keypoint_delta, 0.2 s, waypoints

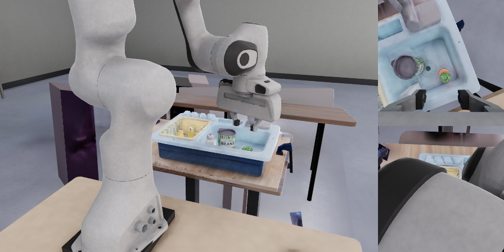R 165 319 804, -1 100 0, 72 1 -70, 49. Camera 467, 0 37 93, 100 1 0

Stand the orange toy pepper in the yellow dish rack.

R511508500497500500505499496
